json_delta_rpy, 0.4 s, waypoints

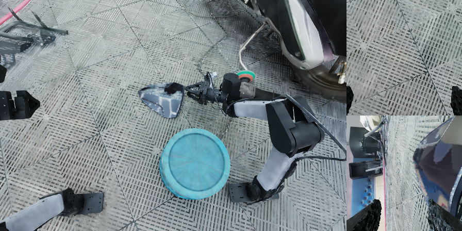R 433 -116 106, 36 89 -26, -2 -27 -96, 47. L 274 400 329, 50 2 -87, 2 -100 -1, 94. Camera 50 6 744, 39 -6 -92, -6 -100 4

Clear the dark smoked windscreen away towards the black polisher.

{"right": {"position": {"x": -3.6, "y": 20.6, "z": -73.7}, "rotation": {"roll": -4.1, "pitch": 7.2, "yaw": 3.6}, "grip": 0.53}}
